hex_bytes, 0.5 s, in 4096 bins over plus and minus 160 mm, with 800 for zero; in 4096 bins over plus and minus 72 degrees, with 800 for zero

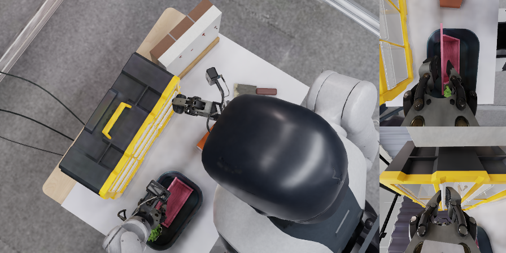R -45 1409 302, -97 0 24, 0 100 0, 9. L -90 1497 4, 35 79 51, 82 0 -57, 17. Camera 1601, 0 99 16, 100 0 0

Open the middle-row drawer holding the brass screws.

7BC8047387F97FF807FFF7FF8096438207F280AD60
